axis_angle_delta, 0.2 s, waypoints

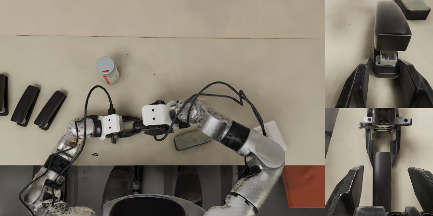R 241 16 76, -11 69 -72, 99 15 0, 52. L 234 48 9, 13 -91 -38, -99 -14 0, 29. Camera 153 -2 855, 16 -3 -99, 3 -100 3

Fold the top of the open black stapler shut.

right position: -0.1 -0.3 1.4; rotation: 0.67 0.67 0.30 1.2; gripper: 5.2
left position: 0.0 0.0 0.0; rotation: 0.20 0.23 0.95 0.1; gripper: 0.0
